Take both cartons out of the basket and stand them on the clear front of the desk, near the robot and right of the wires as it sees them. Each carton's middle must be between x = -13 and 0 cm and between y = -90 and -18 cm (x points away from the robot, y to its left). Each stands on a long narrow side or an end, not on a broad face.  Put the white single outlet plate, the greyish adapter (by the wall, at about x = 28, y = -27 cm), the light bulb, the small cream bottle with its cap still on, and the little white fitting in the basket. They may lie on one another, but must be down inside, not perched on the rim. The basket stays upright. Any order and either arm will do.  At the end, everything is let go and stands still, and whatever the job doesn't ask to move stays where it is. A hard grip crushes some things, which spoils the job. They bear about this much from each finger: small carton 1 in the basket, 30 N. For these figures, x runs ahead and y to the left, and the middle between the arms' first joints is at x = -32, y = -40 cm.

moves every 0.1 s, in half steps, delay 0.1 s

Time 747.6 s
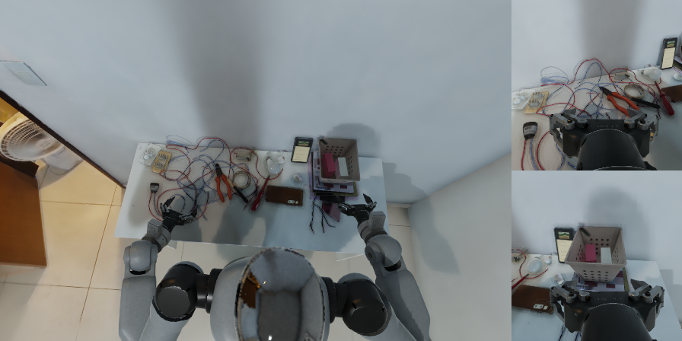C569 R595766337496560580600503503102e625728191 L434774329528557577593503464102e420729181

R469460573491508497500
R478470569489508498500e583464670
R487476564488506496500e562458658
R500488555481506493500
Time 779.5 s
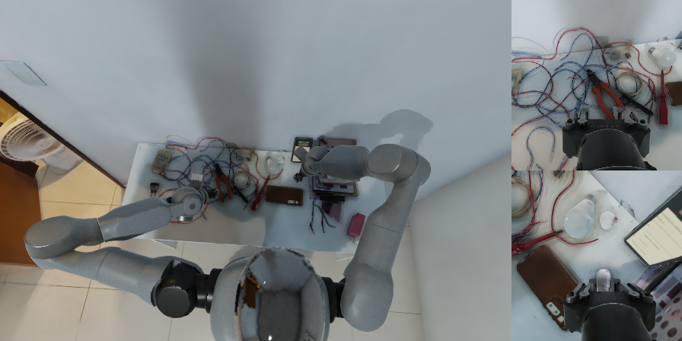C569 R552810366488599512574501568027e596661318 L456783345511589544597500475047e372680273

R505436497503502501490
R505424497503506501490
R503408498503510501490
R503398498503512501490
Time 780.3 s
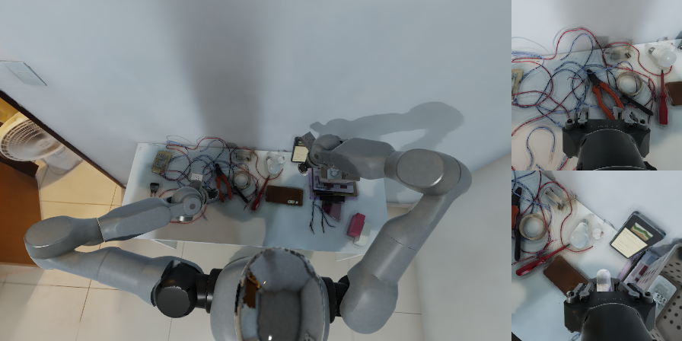C569 R553776364491598517584498554027e601637303 L456783345511589544597500475047e372680273

R528408510506526498490e481430441
R548424519509526496490
R573450524509532496490
R586466530509536499490
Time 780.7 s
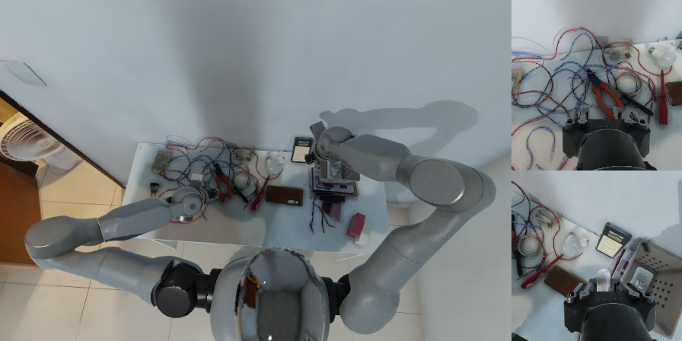C569 R560759367495597524593495537027e600626292 L456783345511589544597500475047e372680273

R602482536511538498490
R611486542512540500490
R603500538509538499490
R596508537509534499490
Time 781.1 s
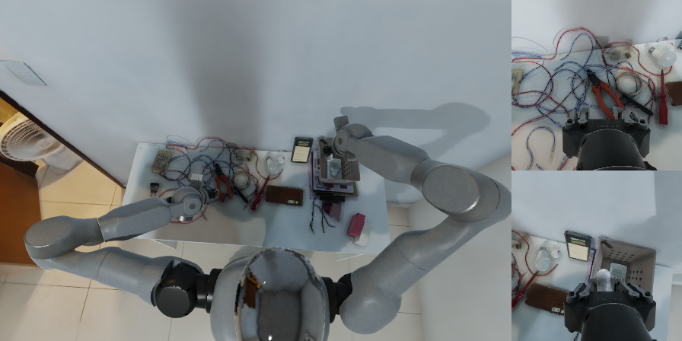C569 R579755373503595530599493511027e604625288 L456783345511589544597500475047e372680273

R575528530506526498490
R562544526506520498490e538544521
R539568520503512498490e544560531
R522584515
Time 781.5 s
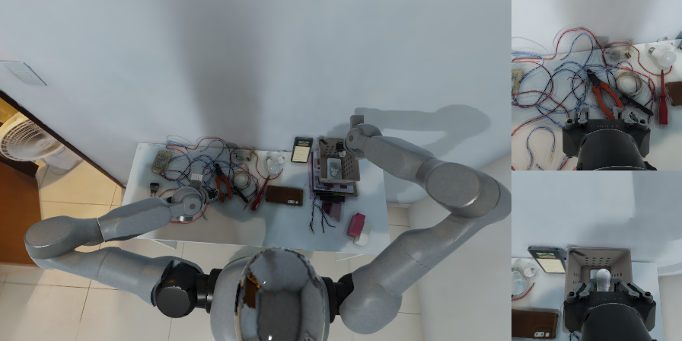C569 R593762379510594533599492493027e609631291 L456783345511589544597500475047e372680273

R509592513
R509594513e531576540
R509588513e536582534
R506584513
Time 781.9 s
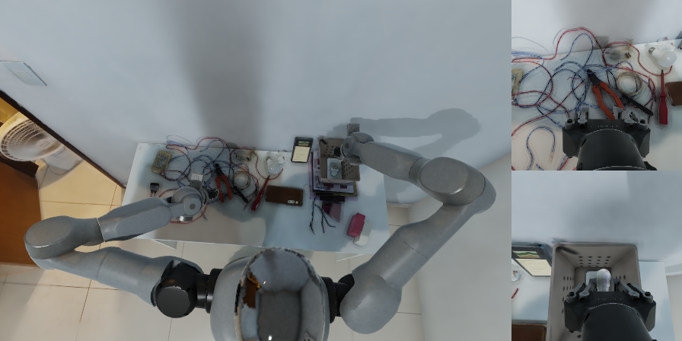C569 R596780381511594533599491492027e614644299 L456783345511589544597500475047e372680273

R504566514
R505554511e516554518
R503538512e522546507
R503530508
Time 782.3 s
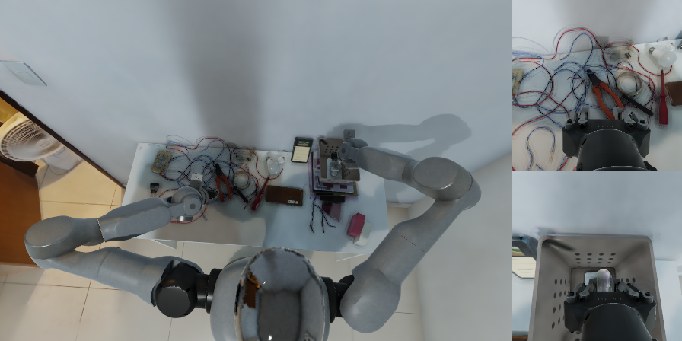C569 R597793383510594533599492492027e617655303 L456783345511589544597500475047e372680273

R502512506501500502514
R501502504500500500512
R501498504502500499509
R501498504
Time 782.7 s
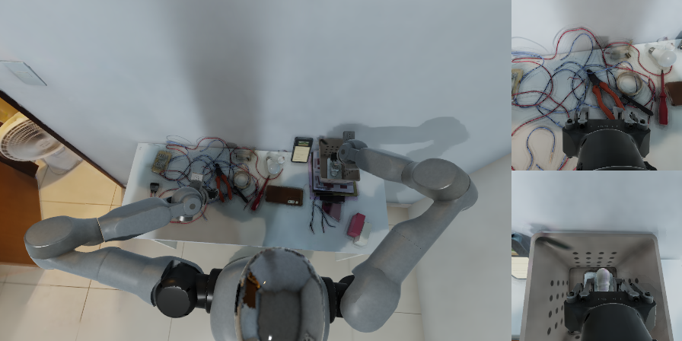C569 R597795383510594533599492492036e618659304 L456783345511589544597500475047e372680273

hold
hold
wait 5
R499482496
R498464489
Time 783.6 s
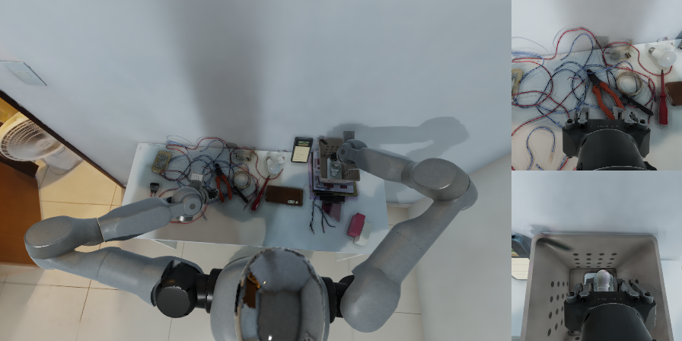C569 R597795384510594534599492492037e619658303 L456783345511589544597500475047e372680273

R496438486
R495424482e536474453
R492410484498498501500e539472443
R483406485499494503500
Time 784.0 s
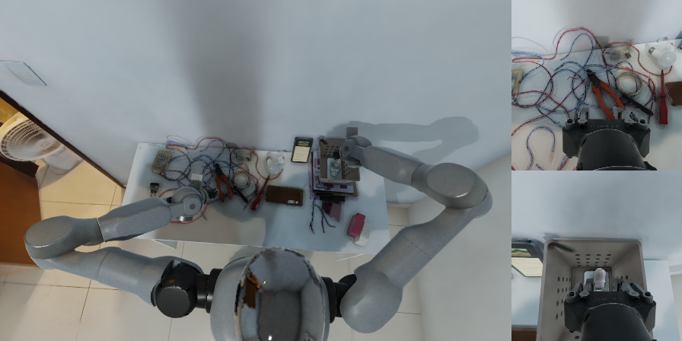C569 R597782381511594533599491492037e622652297 L456783345511589544597500475047e372680273

R472414490503482501500
R465430487502472499500
R452458486498458497500
R444474491499448496500
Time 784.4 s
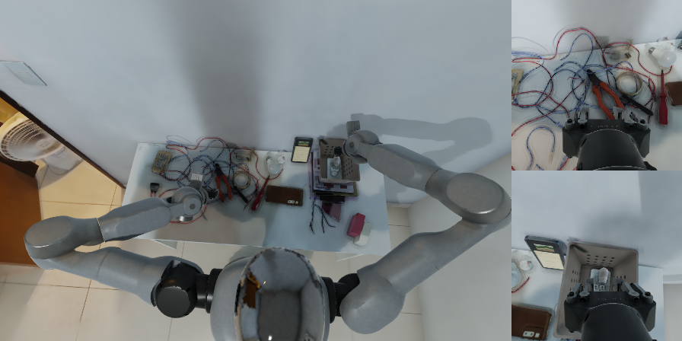C569 R591767379506594535599490508037e625646289 L456783345511589544597500475047e372680273

R436492489498442494500
R433500489498438494500e468474514
R431504490498438494500e458468520
R439502490497438492500
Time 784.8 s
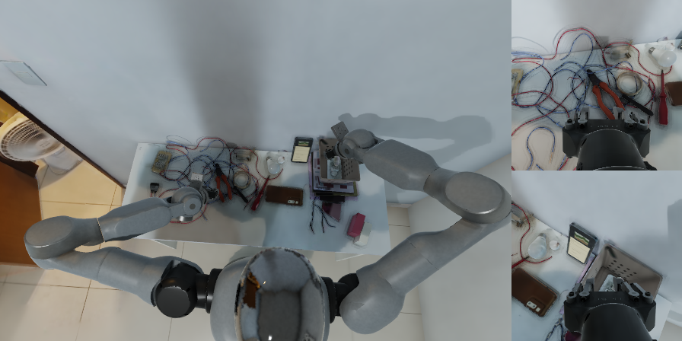C569 R578765378495594535586486550037e622643290 L456783345511589544597500475047e372680273

R437504491497436492500
R435502495499436491500
R433510501498438494500e436478537
R434516505498438494500e432484542
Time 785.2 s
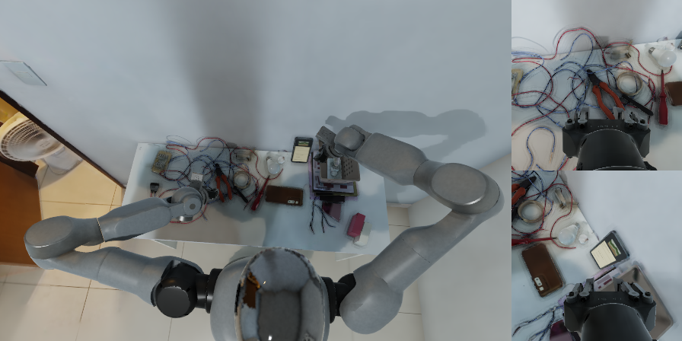C569 R566766376487595530557483580037e616640294 L456783345511589544597500475047e372680273

R445530514500436488511
R440538522499438491511
R439550531498438494509
R439558538498438494500e457568566
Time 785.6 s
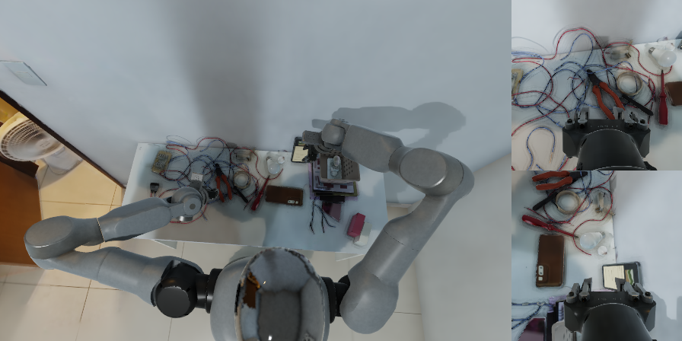C569 R551772379479596519508482598046e601641305 L456783345511589544597500475047e372680273

R446566538500446493500e465582563
R443568537499452496500
R454566528498464497500
R464564526501474497500e478576536
